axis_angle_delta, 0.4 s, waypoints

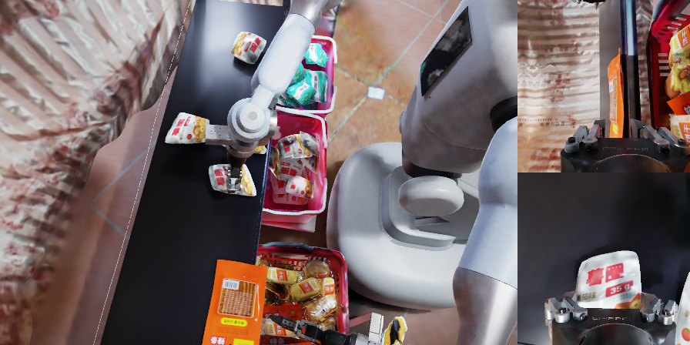R 506 82 19, 20 5 -98, 17 -98 -2, 85. L 326 431 27, 96 -21 -19, -19 1 -98, 36. Camera 349 530 1002, 7 -44 -90, -99 -16 0

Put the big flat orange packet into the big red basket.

right position: 0.0 0.0 -0.6; rotation: -0.74 -0.32 -0.59 0.1; gripper: 10.3
left position: -0.3 0.4 -0.4; rotation: 0.68 -0.59 -0.43 2.3; gripper: 3.6
